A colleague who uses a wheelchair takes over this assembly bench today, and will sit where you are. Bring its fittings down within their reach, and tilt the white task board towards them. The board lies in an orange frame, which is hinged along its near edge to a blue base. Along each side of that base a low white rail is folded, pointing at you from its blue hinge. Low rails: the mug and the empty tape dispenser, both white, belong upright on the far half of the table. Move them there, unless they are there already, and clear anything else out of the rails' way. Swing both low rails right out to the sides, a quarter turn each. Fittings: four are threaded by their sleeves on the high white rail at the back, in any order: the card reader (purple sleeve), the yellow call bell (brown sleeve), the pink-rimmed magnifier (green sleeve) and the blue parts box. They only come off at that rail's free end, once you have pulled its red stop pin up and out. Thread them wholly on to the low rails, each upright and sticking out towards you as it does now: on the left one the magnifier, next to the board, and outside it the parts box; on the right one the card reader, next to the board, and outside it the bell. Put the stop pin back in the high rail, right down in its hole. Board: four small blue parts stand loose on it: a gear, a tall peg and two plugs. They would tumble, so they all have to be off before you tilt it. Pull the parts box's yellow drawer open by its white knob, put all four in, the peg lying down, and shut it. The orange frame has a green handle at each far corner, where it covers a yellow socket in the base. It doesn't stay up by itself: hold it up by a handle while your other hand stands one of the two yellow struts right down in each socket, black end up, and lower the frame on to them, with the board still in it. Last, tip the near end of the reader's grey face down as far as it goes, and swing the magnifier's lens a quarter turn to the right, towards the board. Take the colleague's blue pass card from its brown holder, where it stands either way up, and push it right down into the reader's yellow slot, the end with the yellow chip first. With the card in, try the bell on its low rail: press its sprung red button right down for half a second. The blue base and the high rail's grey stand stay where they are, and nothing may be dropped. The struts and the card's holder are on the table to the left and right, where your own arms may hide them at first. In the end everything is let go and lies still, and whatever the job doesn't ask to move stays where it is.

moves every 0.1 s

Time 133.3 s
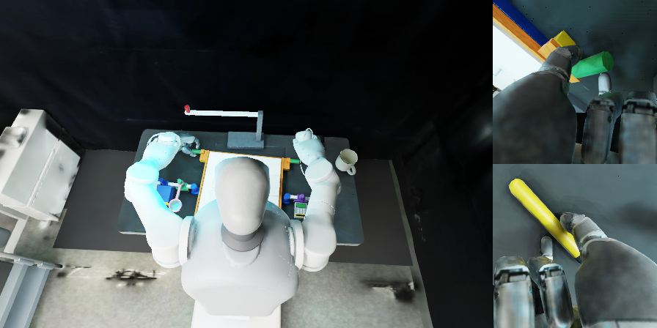C561 R600815434540584463441493420026e575728358 L437810439525596488513509599032e408724354

R498505500500500500483 L502504500500500500486
R500503500500500500483 L500501500500500500495
R500502500500500500489 L500500500500500500492
R500501499500500500489 L500500500500500500495
R500501499500500500489 L500500500500500500491
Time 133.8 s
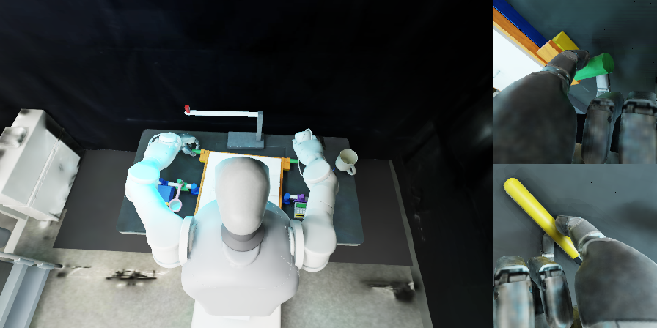C561 R600816434541584464441494420014e574729358 L437811439525596488513509599018e408724354

L500500499500500500493
L500500499500500500493
L499500499499500500493
hold
hold
